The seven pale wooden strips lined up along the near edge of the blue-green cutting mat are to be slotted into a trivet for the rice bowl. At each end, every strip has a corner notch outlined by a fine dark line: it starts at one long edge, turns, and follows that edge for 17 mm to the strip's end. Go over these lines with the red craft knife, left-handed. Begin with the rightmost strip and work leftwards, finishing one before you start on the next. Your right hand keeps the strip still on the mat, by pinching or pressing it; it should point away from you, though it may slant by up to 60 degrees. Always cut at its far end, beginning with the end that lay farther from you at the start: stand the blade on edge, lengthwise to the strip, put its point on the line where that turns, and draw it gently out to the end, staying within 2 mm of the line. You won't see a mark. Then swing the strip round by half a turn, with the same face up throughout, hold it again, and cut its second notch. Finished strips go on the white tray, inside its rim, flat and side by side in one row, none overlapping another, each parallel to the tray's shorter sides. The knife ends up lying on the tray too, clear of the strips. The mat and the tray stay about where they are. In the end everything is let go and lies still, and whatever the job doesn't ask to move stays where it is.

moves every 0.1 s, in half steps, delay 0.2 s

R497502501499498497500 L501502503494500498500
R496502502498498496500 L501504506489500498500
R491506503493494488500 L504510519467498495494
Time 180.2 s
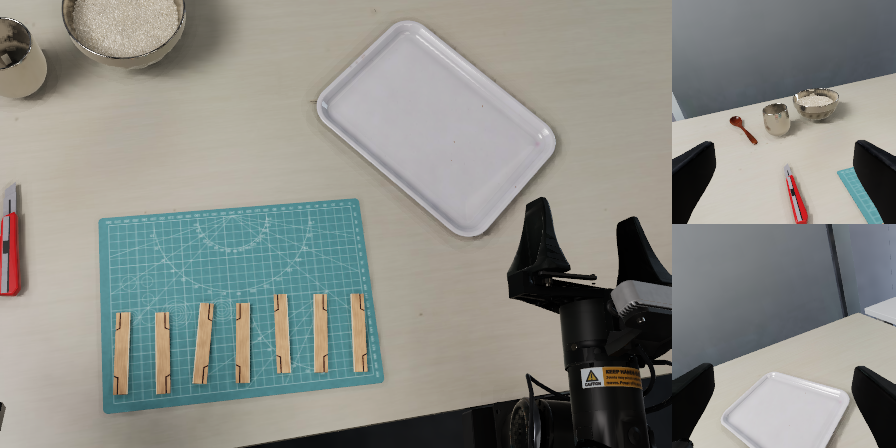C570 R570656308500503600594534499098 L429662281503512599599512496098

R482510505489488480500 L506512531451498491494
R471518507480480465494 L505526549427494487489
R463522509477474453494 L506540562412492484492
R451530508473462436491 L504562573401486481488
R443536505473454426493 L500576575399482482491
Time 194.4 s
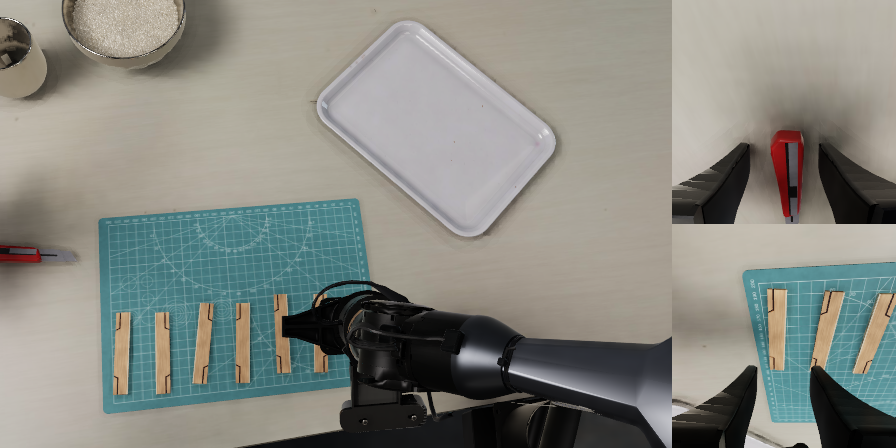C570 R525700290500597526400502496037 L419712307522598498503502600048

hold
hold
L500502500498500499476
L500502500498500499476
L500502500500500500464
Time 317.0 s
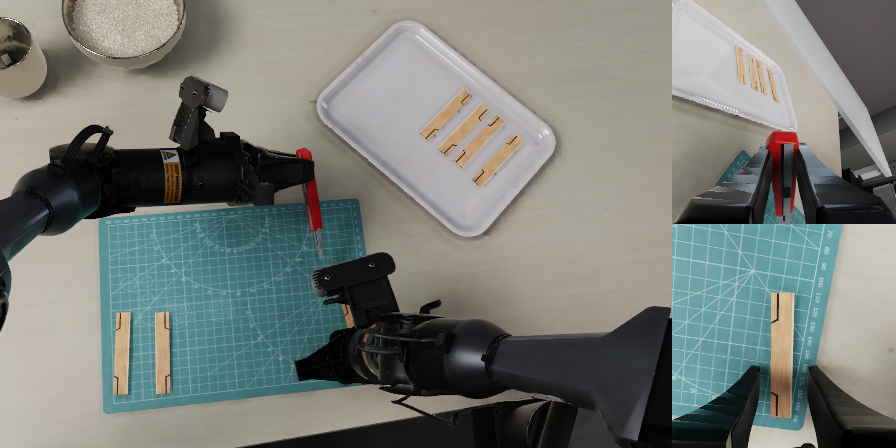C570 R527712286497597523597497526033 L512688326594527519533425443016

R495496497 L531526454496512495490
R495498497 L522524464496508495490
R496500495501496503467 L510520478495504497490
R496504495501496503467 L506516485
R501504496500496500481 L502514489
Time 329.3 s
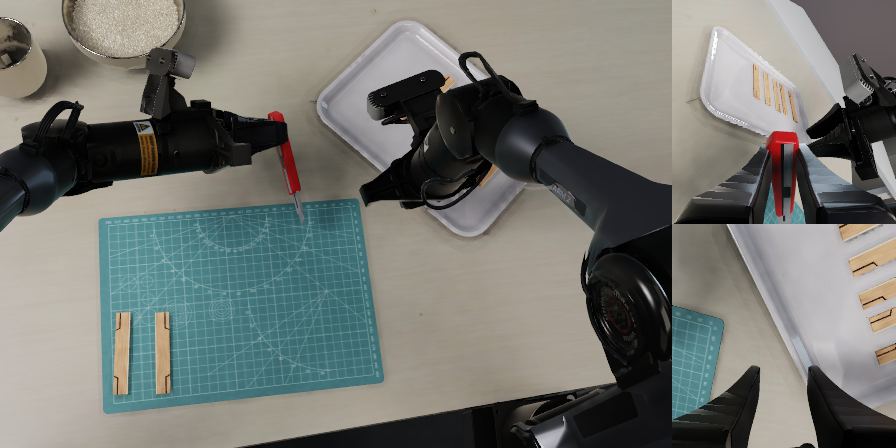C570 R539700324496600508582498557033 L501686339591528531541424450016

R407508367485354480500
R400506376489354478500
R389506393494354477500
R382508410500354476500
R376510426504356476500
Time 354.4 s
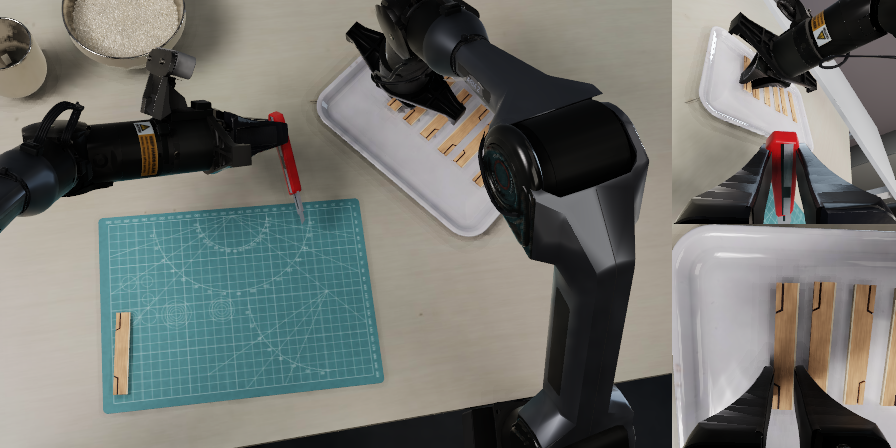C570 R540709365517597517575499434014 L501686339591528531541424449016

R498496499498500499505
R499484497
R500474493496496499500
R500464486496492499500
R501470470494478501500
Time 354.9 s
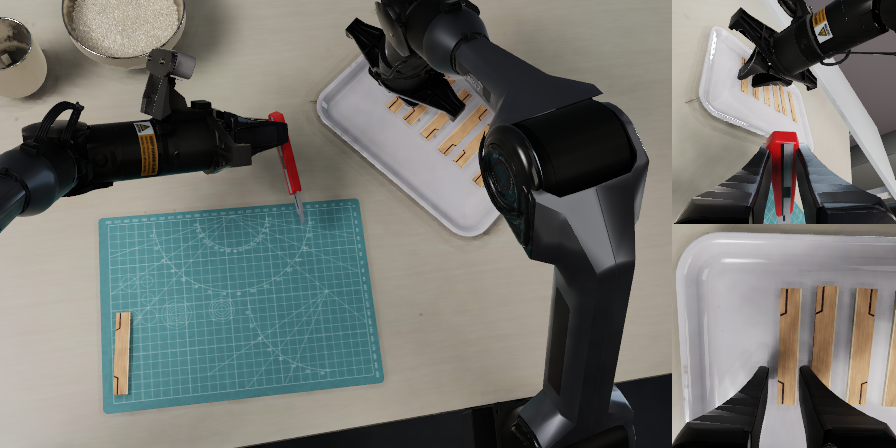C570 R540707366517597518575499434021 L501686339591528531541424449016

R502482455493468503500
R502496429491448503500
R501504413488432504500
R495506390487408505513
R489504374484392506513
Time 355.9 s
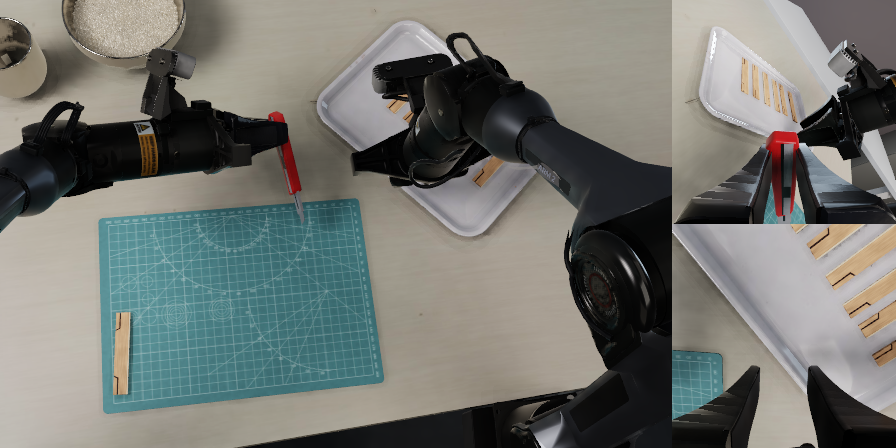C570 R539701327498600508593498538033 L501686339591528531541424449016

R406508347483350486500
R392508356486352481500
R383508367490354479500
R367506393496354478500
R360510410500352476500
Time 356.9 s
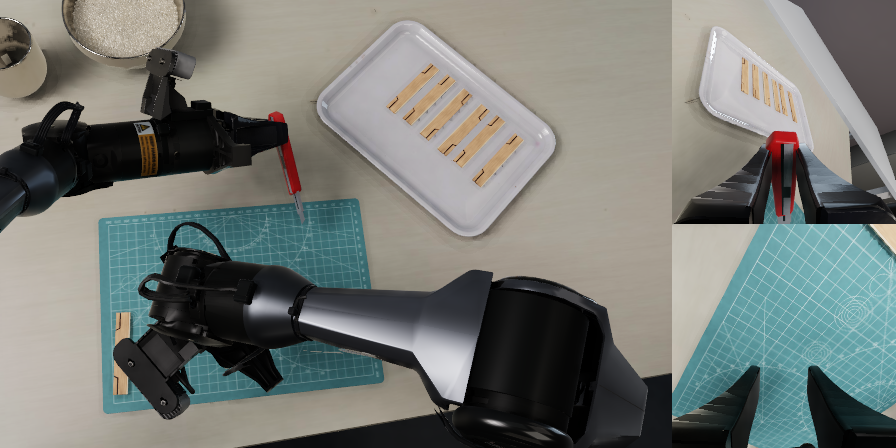C570 R485701285508599512422499563033 L501686339591528531541424449016

R407518487512404486500
R432518490510426490500
R450518492507442490500
R471518493504462493500
R483516493502474494500
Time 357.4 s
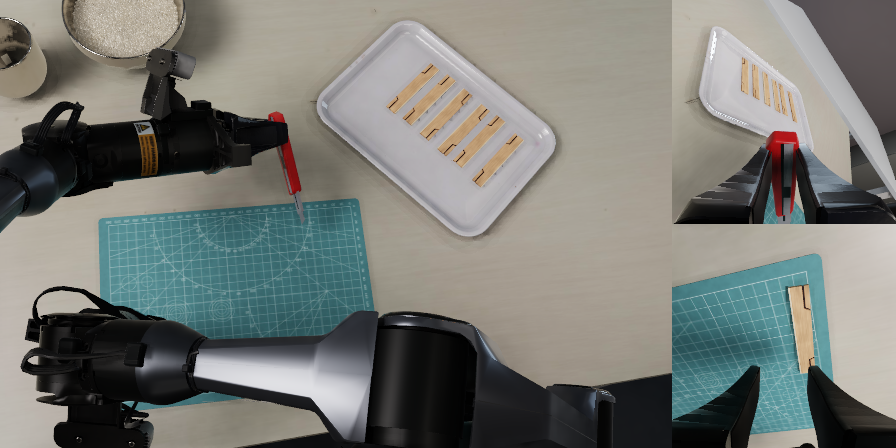C570 R465702283501597523400500505033 L501686339591528531541424449016

R495516494502486494500
R497514493501492496500
R500514493501494496500
R502514494498496496500
R502514494498496496500
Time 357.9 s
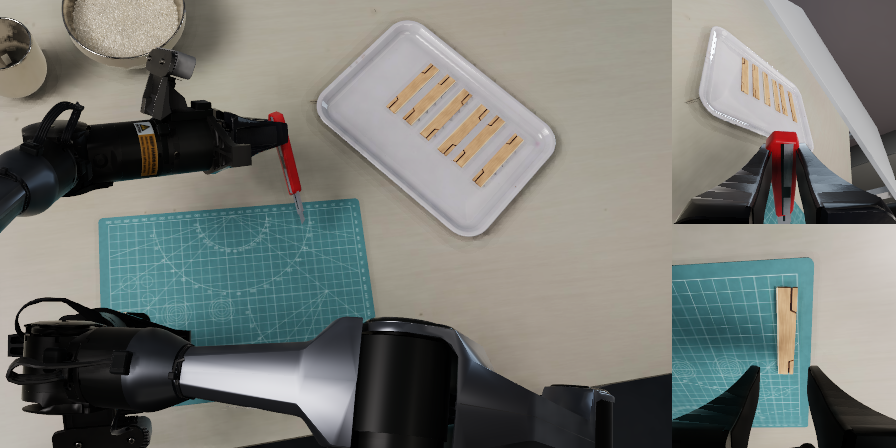C570 R463702284500597524400501496033 L501686339591528531541424449016

R502516494498496496500
R502514494
R502508494
R499504494
R501502496
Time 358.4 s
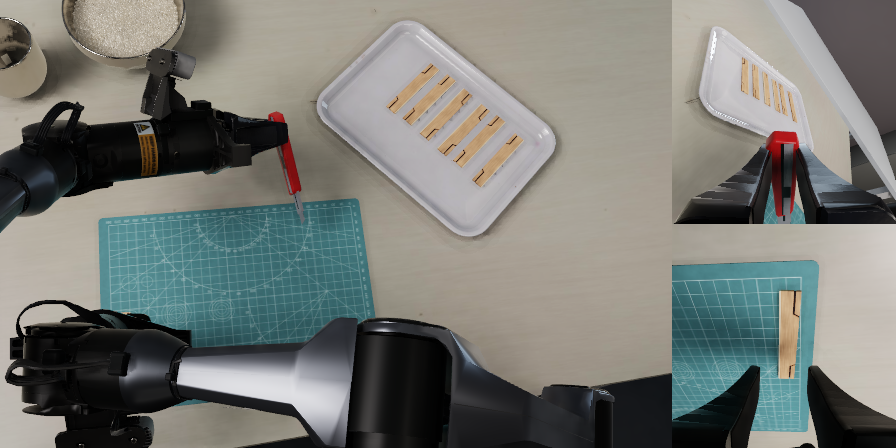C570 R463704283501597524400503494033 L501686339591528531541424449016

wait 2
R501506498
R500512500
R500520500
R498526499
R500532500
R500534500
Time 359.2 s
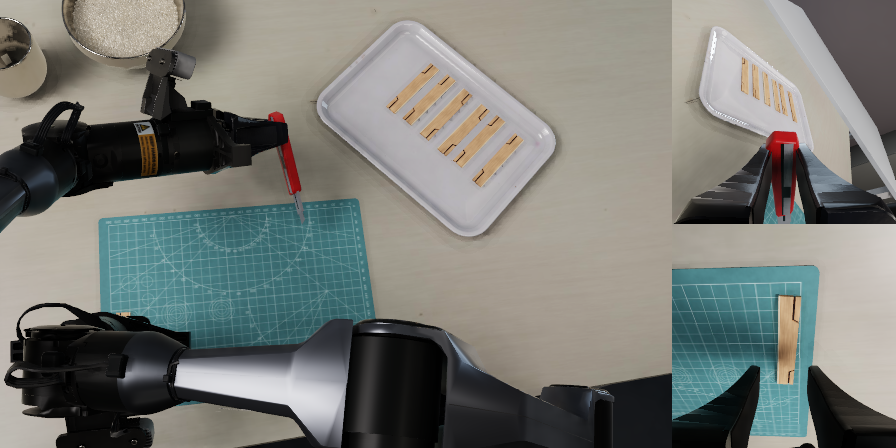C570 R463707283501597524400503493033 L501686339591528531541424449016

R500530500
R502524501
R502516501
R502512501
R502508501
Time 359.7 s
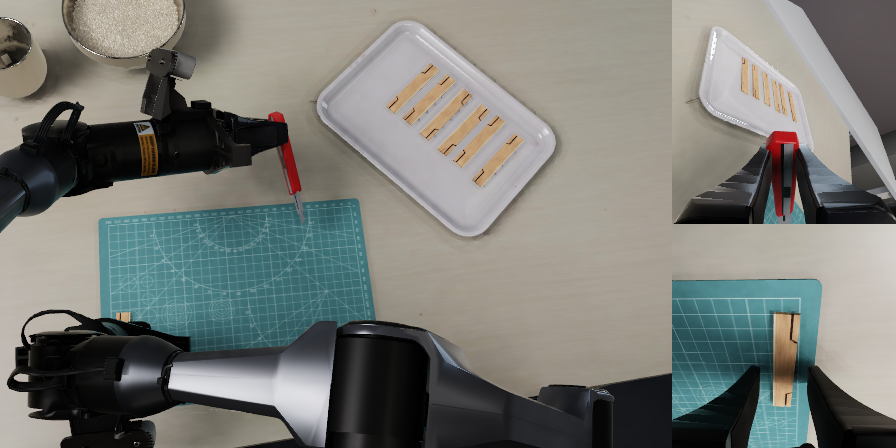C570 R462711283501597523400503492033 L501686339591528531541424449016

R503506502
R503506502
R503506502
R503506502
R503506502
R502502501501498498466
R502500501501498498466
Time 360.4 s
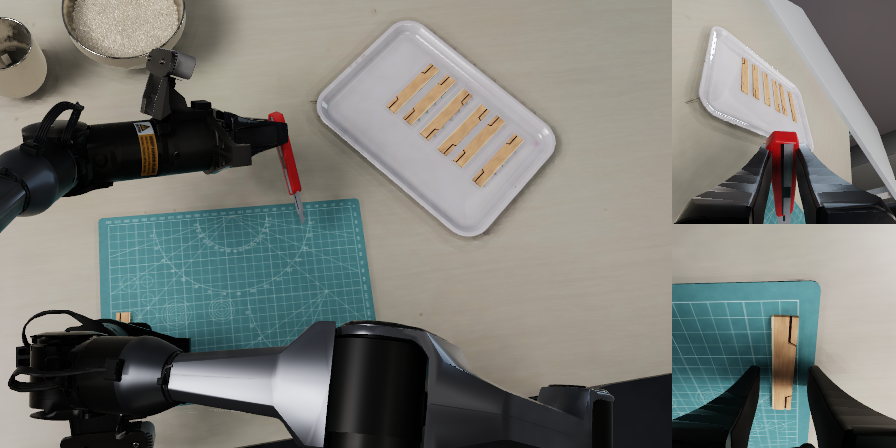C570 R462711283501597523400503493033 L501686339591528531541424449016

R506488502502500497481
R508478503501500496487
R522474503501498496487
R537472506501496496487
R573472511501494498490
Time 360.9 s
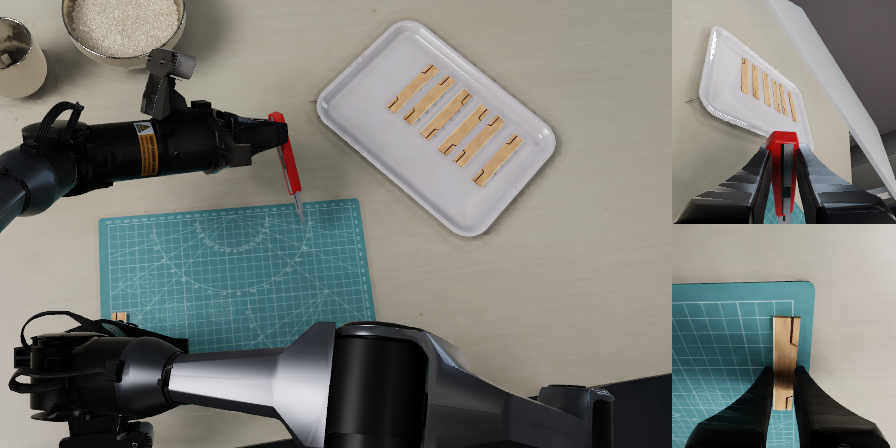C570 R462711283500597523400502493014 L501686339591528531541424449016

R595474516502490501490
R621478524502486504490
R635480529501484506490
R646480531501482506490 L502502497
R647480530501482506490 L504502493
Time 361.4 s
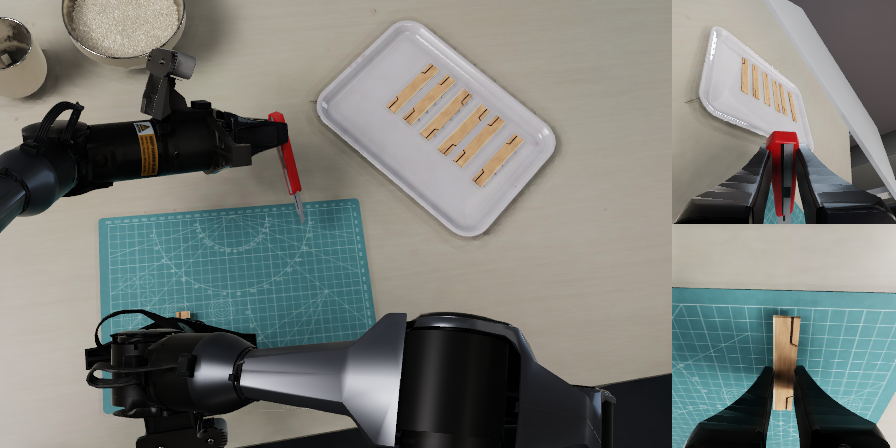C570 R489709285502597523401505487014 L501686339591528531541424449016

R645482529503480507490 L516502480501506498490
R642484526503480507490 L527502468501510498490
R617488524504484505490 L541502450502514497490
R593490520502486504490 L553498437502518494490
R552500516502490504490 L558502428503522492490
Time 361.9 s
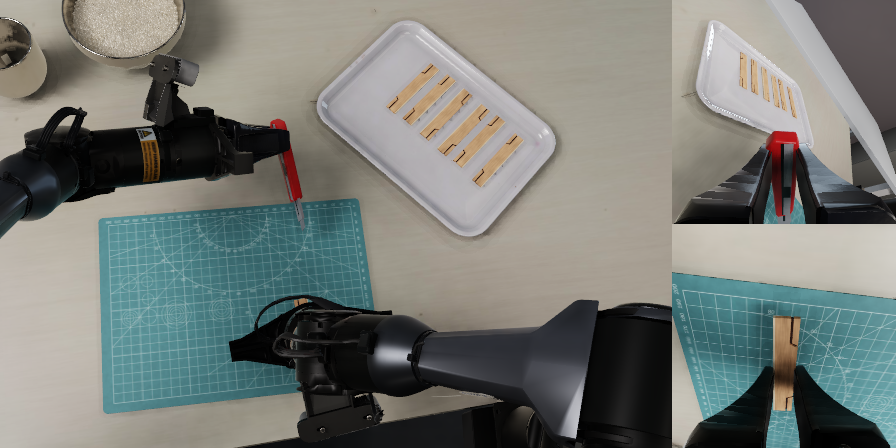C570 R520708289498598522403504477014 L505688334592529528539425447016

R525510512502492504490 L561508425501522491490
R506516509502496504490 L557514427501522491490
R502520508 L552520431500520493490
R503516507 L542520446500516493490
R504510505 L532520456499512494490
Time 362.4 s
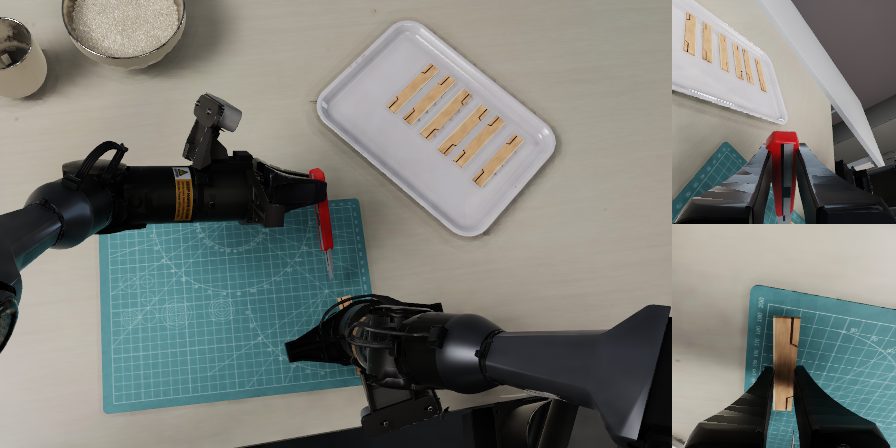C570 R525711290495597522404502473014 L516689320596525515529425441016

R501502506 L520514475498506496490
R502500504 L510510485
R502500504 L506508492
R502500504 L504508493
R502500504 L504508493
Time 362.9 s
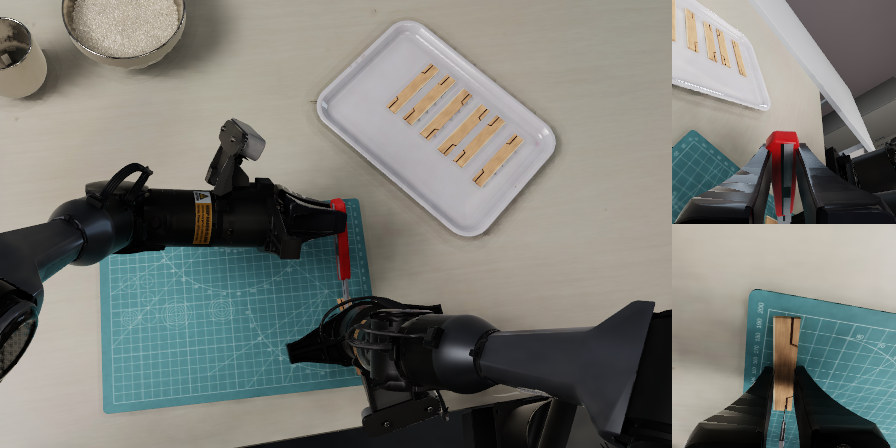C570 R525711290495597523404501473014 L518690317596524512526425439016

R502500504 L504508493
R502500504 L503508495
R502500504 L502506497
hold
hold
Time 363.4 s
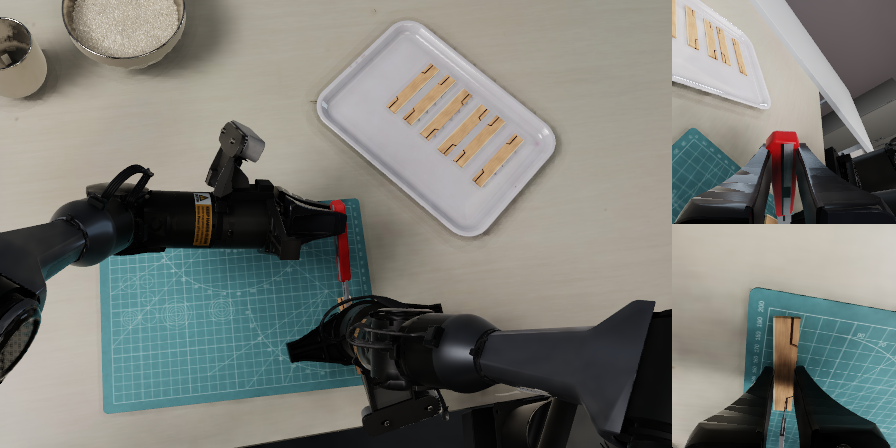C570 R525711290495597523404501473014 L519691316597523512525424440016

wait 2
L498500503
L497500505
L496502507
L497504508
L497506508
L497506508
L497502508
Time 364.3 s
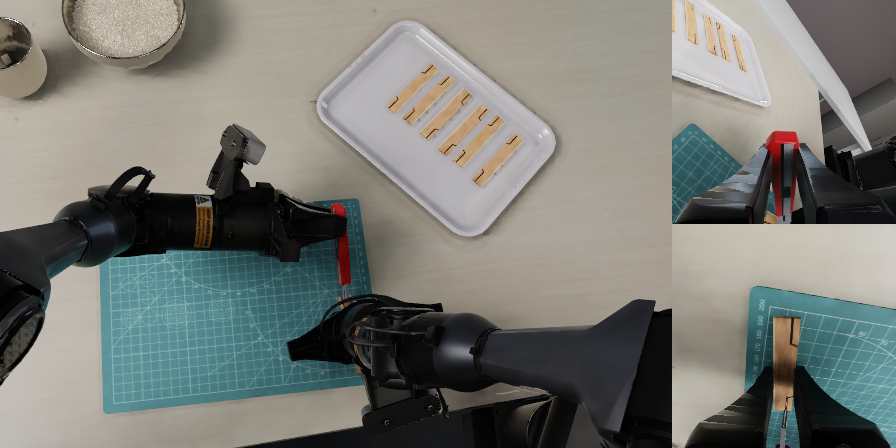C570 R525711290495597523404501473014 L519693316597523511525423441016

L497504508
L496504509
L494504513
L494502513
L494502515
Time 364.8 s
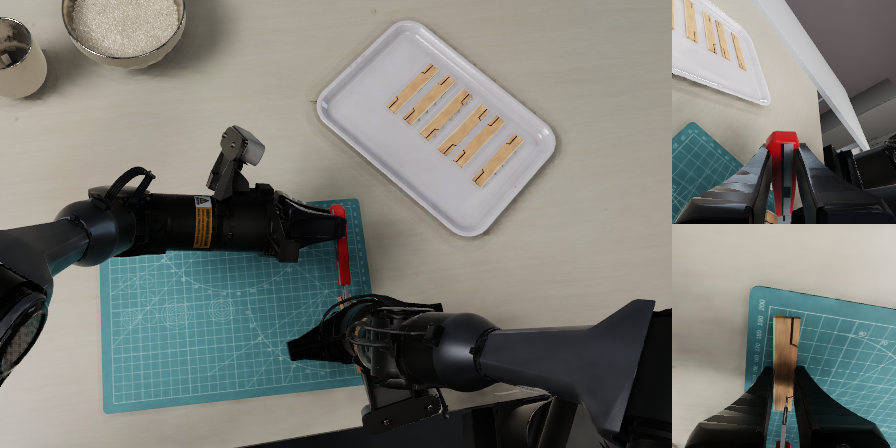C570 R525711290495597523404501473014 L519693316597522510524423441016

L493502517
L493502517
L494504515
L493502514
L493504514
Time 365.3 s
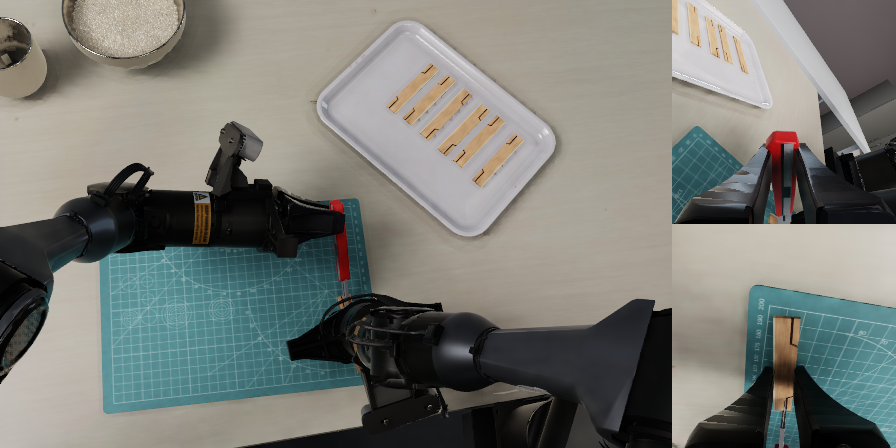C570 R525711290495597523404501473014 L518693318597521511524423441016

L493502514
L493504514
L493504514
L493504514
L494502515
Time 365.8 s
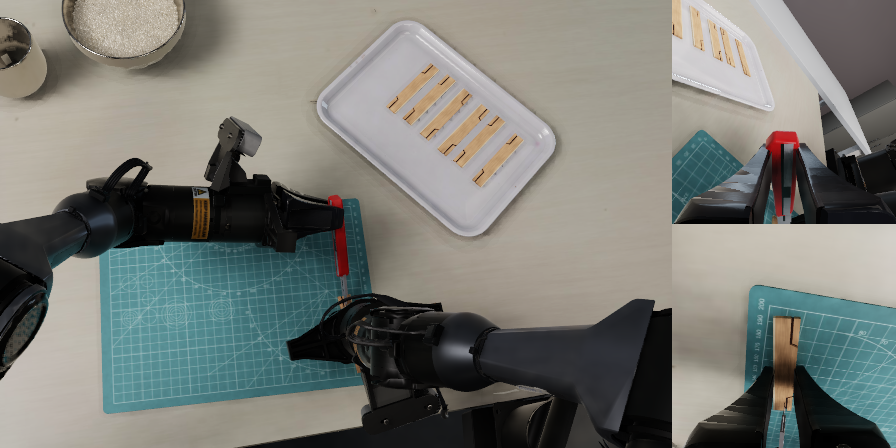C570 R525711290495597523404501473014 L518693319597521511524423441016

L494502515
L493502514
L493504514
L493504514
L493498517
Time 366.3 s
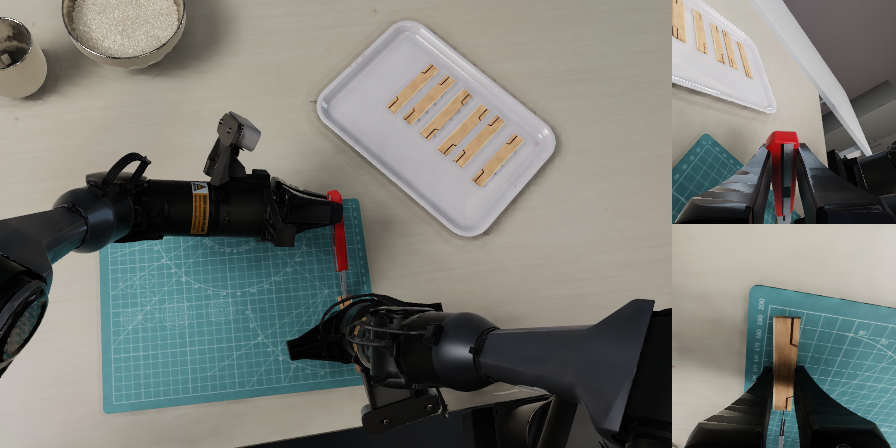C570 R525711290495597523404501473014 L518693320597521511524423441016

R501498498 L493492517
R501488498 L487490523501498506490
R500476500 L482490526501494506490
R501470498500504500490 L471484536501490506490
R498466499501510503490 L462476545501486506490
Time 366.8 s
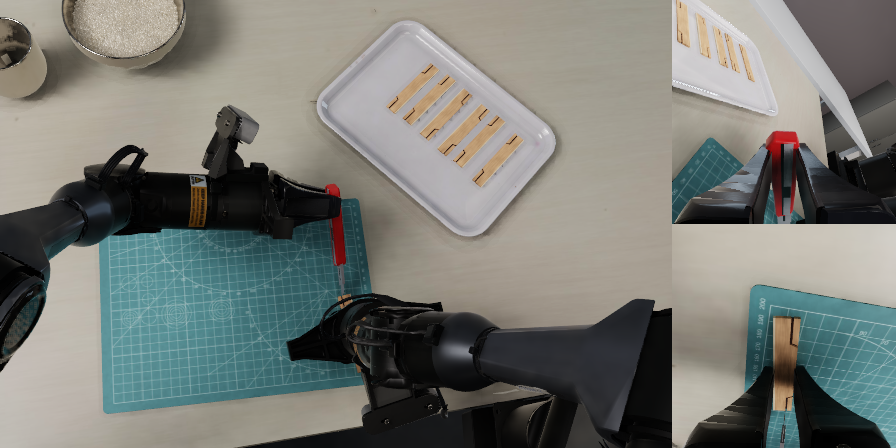C570 R526710291496597523404503472014 L516692323597522512525422442016

R497474498501526503490 L456468555503482507490
R497482498501540503490 L451464558503480507490
R495488497501570503490 L450470560503478507490
R496492495501590503490 L450474560503478507490
R499494494501616503490 L455480552503482507490
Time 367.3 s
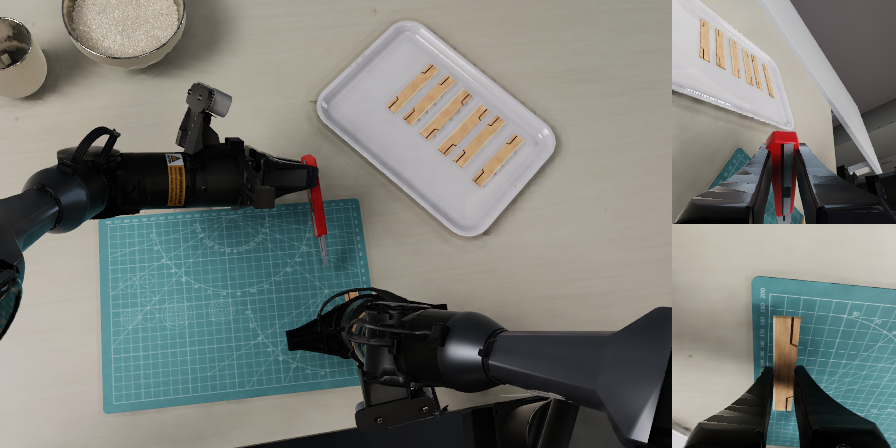C570 R526707291500597524401503490014 L509689331594525521533422446016

R502496494501632503490 L461480546503484507490
R501496491501646503490 L472480534504488505490
R502496489499652502490 L480482525504492505490
R502496489499656502490 L488484518504496505490
R504496491499658502490 L491484513505496503490
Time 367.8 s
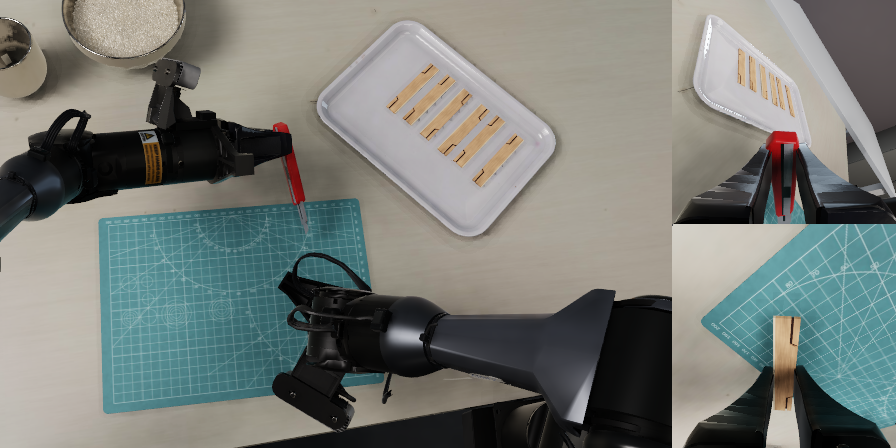C570 R525707290521597515437502577014 L502688338591527530539423450016

R502496489500658500490 L492484512
R500496490500658500490 L493484510
R500496490499656502490 L493486510
R497494491499654502490 L493486510
R496494492499640502490 L494488508
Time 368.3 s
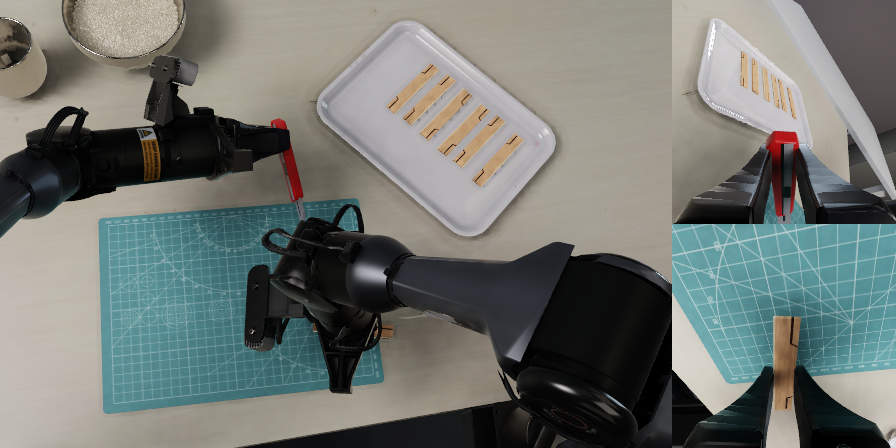C570 R526707289524596490538500592014 L502687338591528531540423450016

R494494491499628502490 L496492507
R496494492499602502490 L498496503
R496496492499584502490
R492498497502558504490
R493502500504540505490
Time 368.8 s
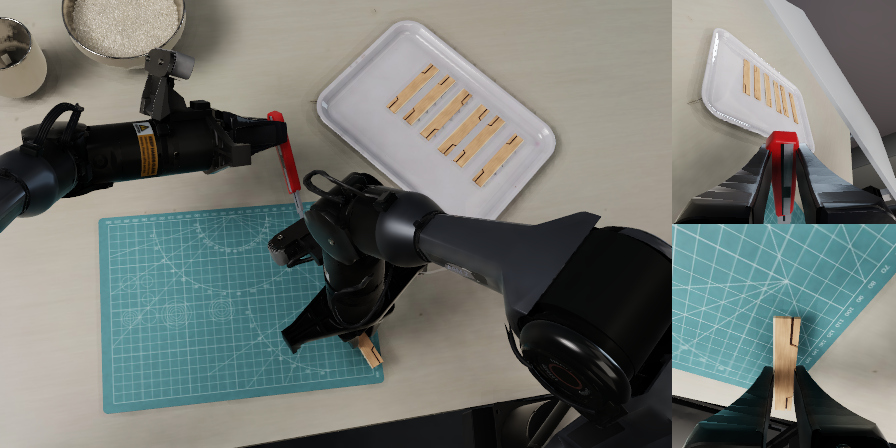C570 R526707288514596476590498544014 L501686339590528532541424449016

R493510500504524505490
R492516502504514505490
R492516502502508504490
R494514501502506504490
R496508499501506503490
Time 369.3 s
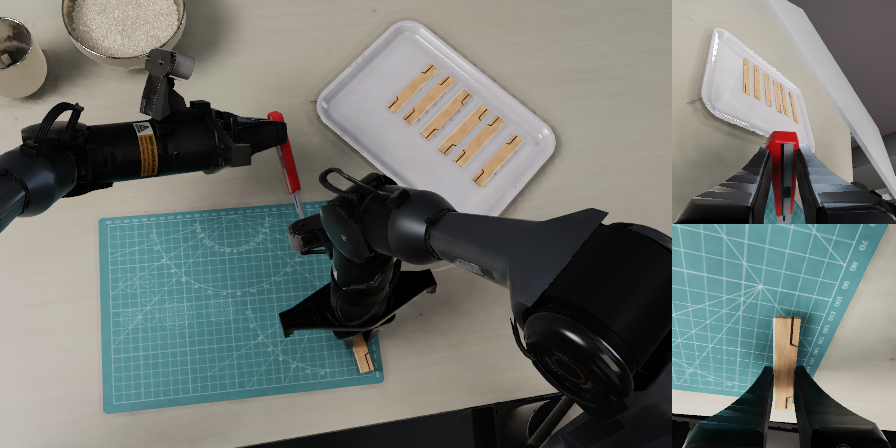C570 R525710288510596475595498530014 L501686339591528532541424449016

R497504498501504503490
R497500498
R496500499
R497494498505504506521
R497488498510504507521
R498490492527504511516
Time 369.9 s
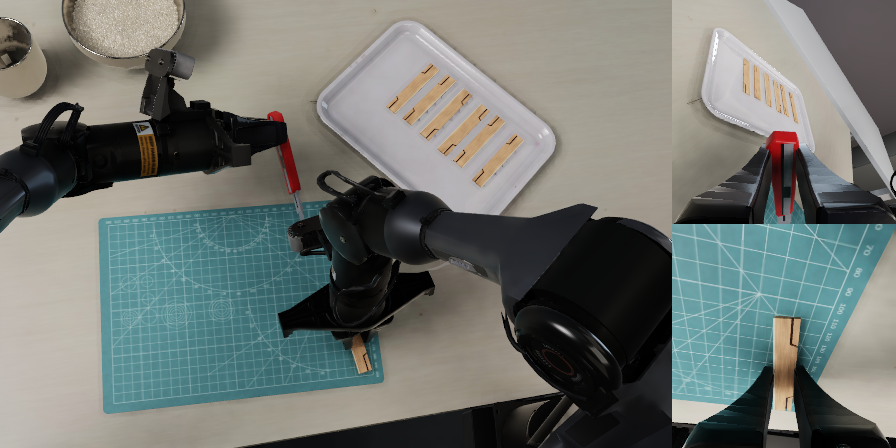C570 R525711288510596475595498530017 L501686339591528532541424449016

R496490492540502515500
R497492491557502519500 L506500495498502499490
R496492495565500522500 L511502488498504499490
R496494499559500521500 L524502472499508497490
R492498502547500520500 L535502459499514497490
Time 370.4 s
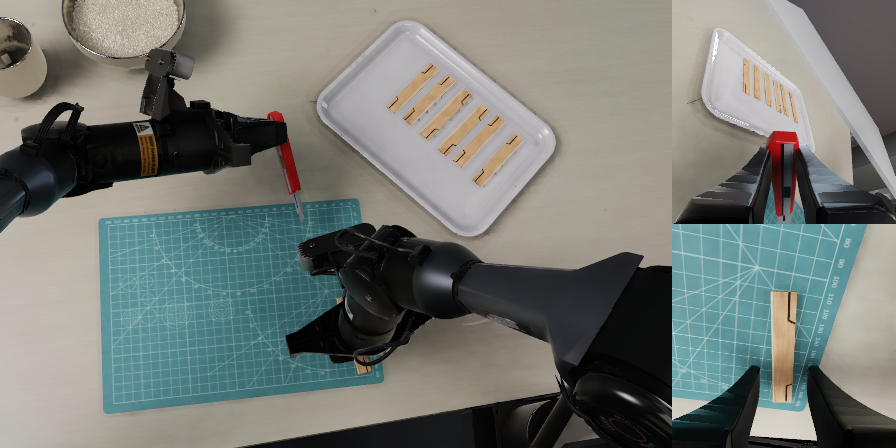C570 R527711285502600506596497528033 L501686339591528532541424449016

R491500503530500516500 L549504439501518496490
R489500502517500511500 L558506428502522494490
R490498500509498508500 L563514422502522494490
R494496498504498505500 L562518423500522493490
R497498498 L554522431500518493490
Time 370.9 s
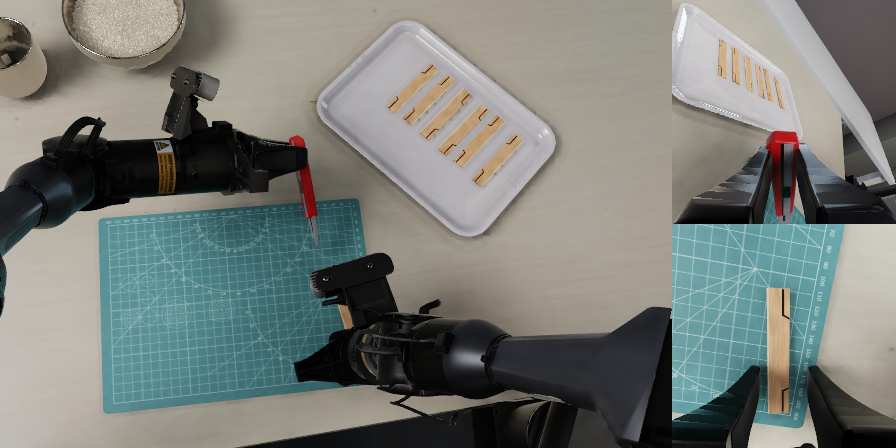C570 R527711286497597523596497526033 L510687330594527522535425444016

R498498496 L548526436497516493490
R498498496 L535526452496512495490
R498498496 L525524464495508497490
R499502497502498504467 L513518477495504497490
R499504497502498504467 L507516486
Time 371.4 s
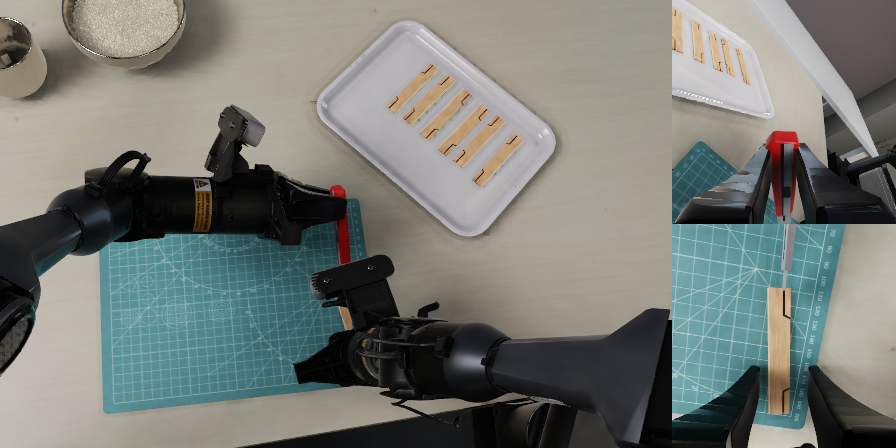C570 R527712285496597523596497526026 L519689319596524512526425439016

R502504497501498503481 L504514491
R504504498499498502487 L501516491
R503504495499498502487 L501514491
R503504495499498502487 L501514491
R503504495 L502512494
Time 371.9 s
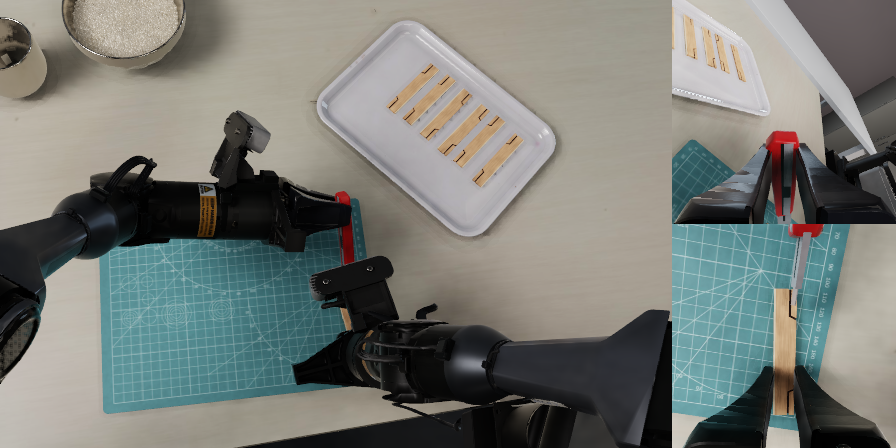C570 R526712285495597524596498527014 L519690318597523512525425439016

R503504495 L501508496
R503504495 L502504497
R503504495
R503504495
R503504495
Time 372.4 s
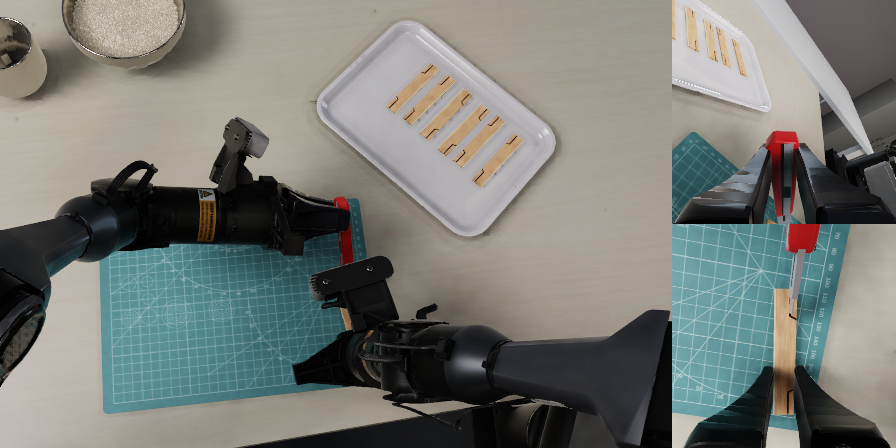C570 R526712285495597524596498527014 L520691317597523511525424440016

R503504495
R503504495
R503504495
R503504495
R503504495
R503504495 L500502500
R503504495 L499504497
R503504495 L499510497
R503504495 L501512498
R503504495 L501510498
R503504495 L499508497
R503504495 L497506501
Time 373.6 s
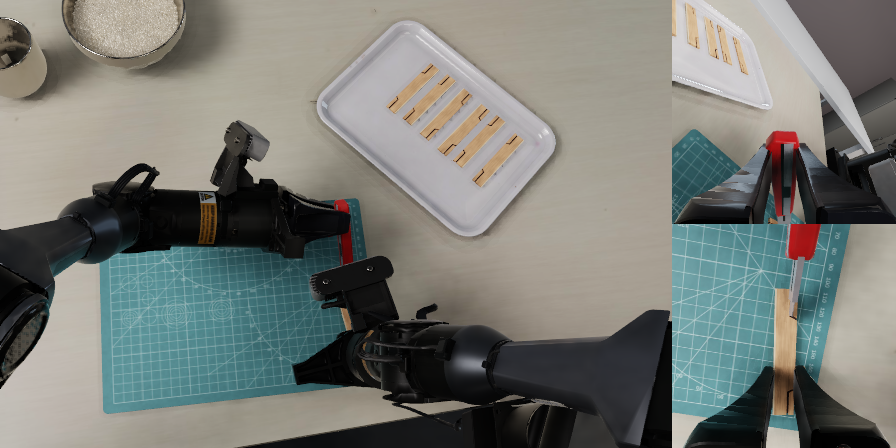C570 R526712285495597524596498527014 L520692317597523511525424440016

R503504495 L496504502
R503504495 L497506505
R503504495 L497506505
R503504495 L497504508
R503504495 L496504509
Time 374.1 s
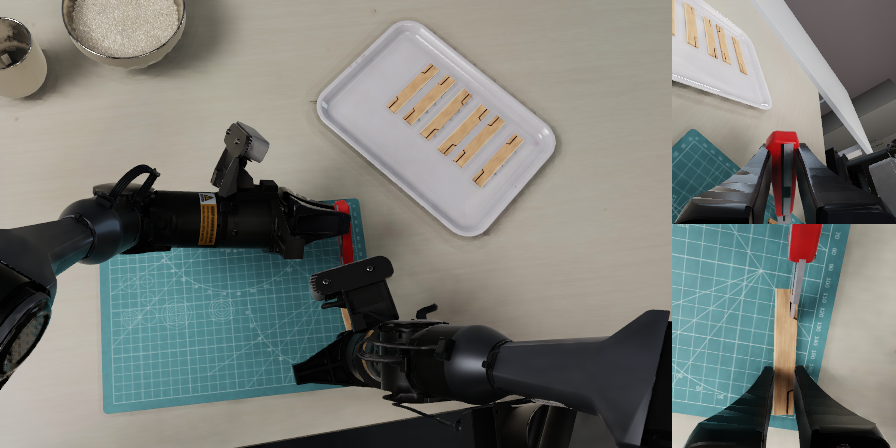C570 R526712285495597524596498527014 L520693317597522511524423441016

R503504495 L494504513
R502504497 L494504513
R503504495 L493504514
R503504495 L493504514
R503504495 L493502514
